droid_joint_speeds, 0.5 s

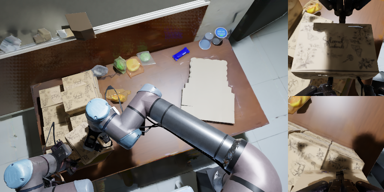R joints 127 -71 89 -110 -78 -75, 382 221 201, -8 21 -97, -92 -39 0, 0. L joints 86 -116 133 -115 -106 243, 326 347 195, 12 -27 -96, -92 -38 0, 45. Camera 215 66 1146, 28 -9 -95, -30 -96 0

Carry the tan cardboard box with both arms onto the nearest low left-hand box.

[0.00, 0.00, -0.01, 0.00, 0.00, 0.00, 1.00, 0.00, 0.00, 0.00, 0.00, 0.00, 0.00, 0.49]
